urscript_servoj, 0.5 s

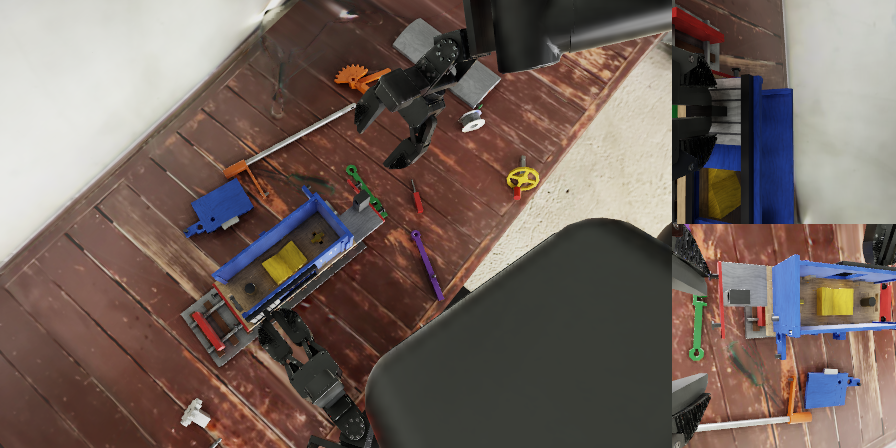R joints -47 -84 74 -118 -32 20 34, 363 -263 206, 19 50 -85, 97 -22 9, 70. L joints 2 36 -73 -89 20 -30 57, 299 92 110, 95 -12 -27, -13 -99 -2, 10. Camera 180 48 953, 18 -20 -96, -75 -66 0
servoj([-0.8271, -1.4589, 1.3000, -2.0585, -0.5595, 0.3467, 0.5890]) # right
rq_move(38) # right
servoj([0.0361, 0.6360, -1.2667, -1.5466, 0.3404, -0.5224, 0.9876]) # left
rq_move(224) # left

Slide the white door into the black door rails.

servoj([0.0367, 0.6168, -1.2709, -1.5409, 0.3335, -0.5180, 0.9819]) # left
rq_move(255) # left
